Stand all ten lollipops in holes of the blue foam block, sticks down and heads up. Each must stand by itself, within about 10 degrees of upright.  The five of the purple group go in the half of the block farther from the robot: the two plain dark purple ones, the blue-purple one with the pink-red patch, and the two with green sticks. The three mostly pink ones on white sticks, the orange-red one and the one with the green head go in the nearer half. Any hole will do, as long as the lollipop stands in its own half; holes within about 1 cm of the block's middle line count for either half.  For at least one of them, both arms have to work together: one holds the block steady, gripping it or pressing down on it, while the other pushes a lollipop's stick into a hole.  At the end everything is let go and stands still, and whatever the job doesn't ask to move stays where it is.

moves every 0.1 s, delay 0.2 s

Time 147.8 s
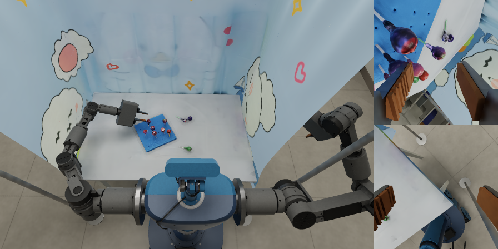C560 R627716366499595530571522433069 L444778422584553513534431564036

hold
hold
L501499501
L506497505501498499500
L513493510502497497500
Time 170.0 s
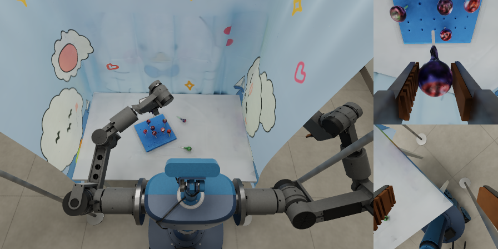C560 R627716366499595530571522433069 L454758419483596523412495453025

L498525511503500503490
L498546517507501506490
L502557518509504506490
L507555515509505505490
L510548509508505503490
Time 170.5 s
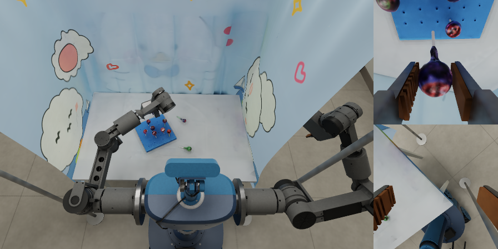C560 R627716366499595530571522433069 L453771425478593530412494453025

L508528504505504501490
L503512501
L500503500
hold
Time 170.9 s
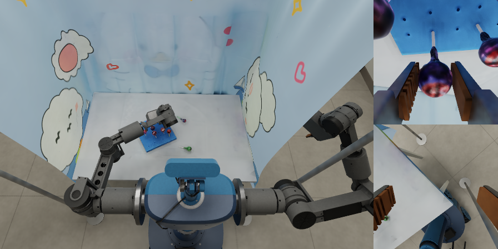C560 R627716366499595530571522433069 L456787428477589540409495458025

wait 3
L499501499
L499502499
L500503500
L500503501
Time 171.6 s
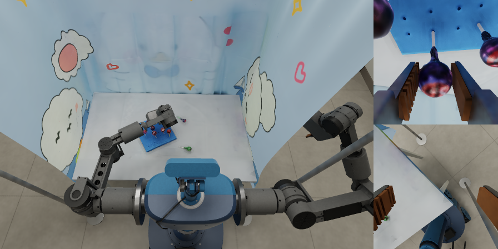C560 R627716366499595530571522433069 L456788428477589540409495459025

L500502501
L500502501
L500502501
L499502501
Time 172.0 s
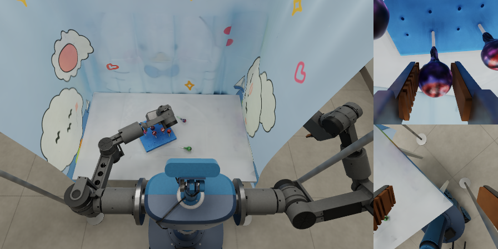C560 R627716366499595530571522433069 L456789429477589540409495458025

L499502501
hold
hold
hold
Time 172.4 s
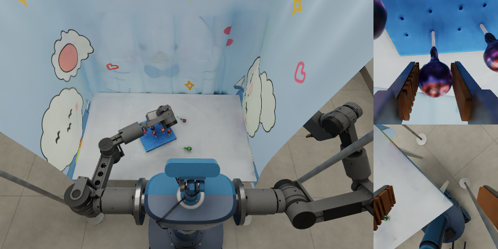C560 R627716366499595530571522433069 L456790429477589540409496458025

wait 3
L500501500
L500502501
L500502501
L500502501
L499502501
L499502501
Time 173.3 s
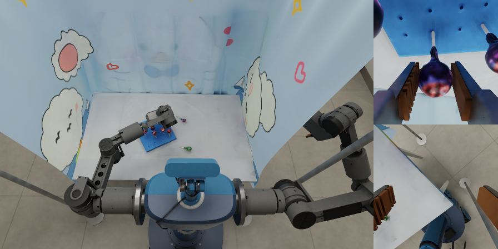C560 R627716366499595530571522433069 L456790429477589540409496458025

L499502501
L500502501
L500502501
hold
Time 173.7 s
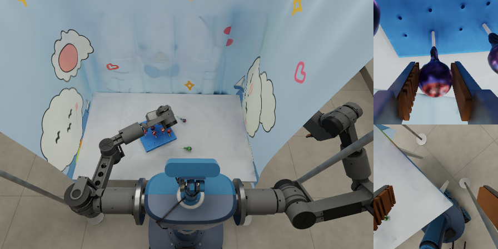C560 R627716366499595530571522433069 L455791430477588540409496458025

L500501500
L500502500
L500503500
L500503500
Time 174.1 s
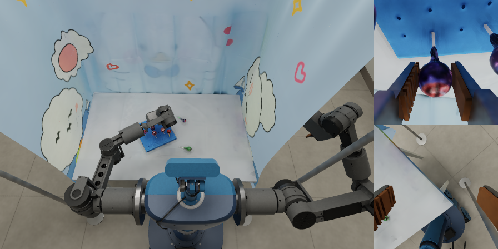C560 R627716366499595530571522433069 L455792430477589540409496458025

hold
hold
hold
hold
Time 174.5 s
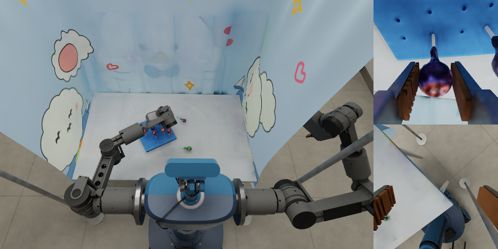C560 R627716366499595530571522433069 L455793430477589540409495458025

hold
L500502500
L499504499
L499504499
L499504499
L499502499500500500514
L499501500500500500510
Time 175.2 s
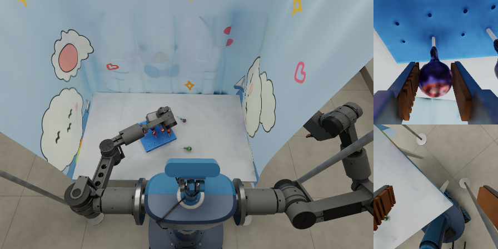C560 R627716366499595530571522433069 L455794430477589540409495459025

hold
hold
hold
hold
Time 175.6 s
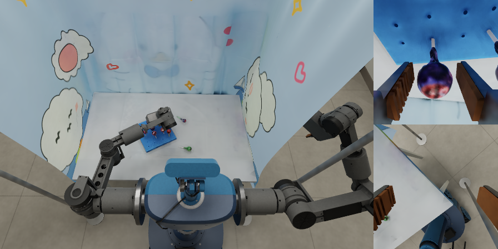C560 R627716366499595530571522433069 L455794429477589540409495459035

hold
L500492500
L500485500
L500475501
L500466500
L501470500
L501477500
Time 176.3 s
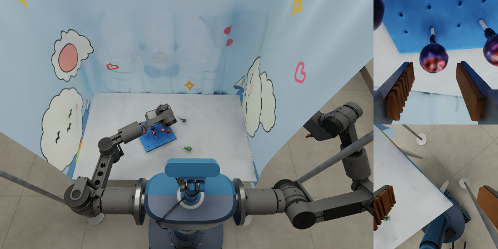C560 R627716366499595530571522433069 L455787429477589540409496458035

L500487500506479491500
L500496500511458481500
L500500500512454479500
L500500500512454479500
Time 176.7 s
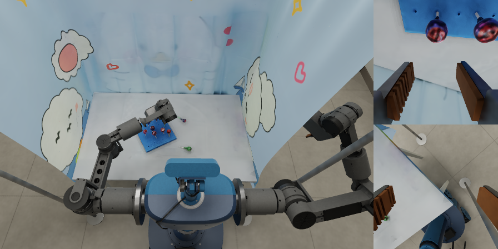C560 R627716366499595530571522433069 L455778430477588541422508438035

L501500500513454479500
L500500500513454479500
L500500500512454479500
L500500500512454479500
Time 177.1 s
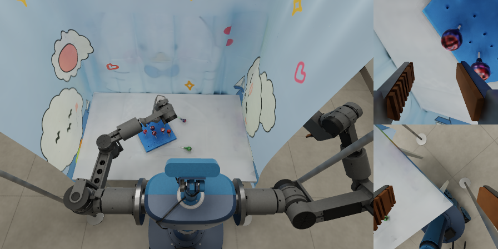C560 R627716366499595530571522433069 L455778430477588541490540409035

L500500500512455479500
L500500500512454479500
L500500500512454479500
L500500500513454479500
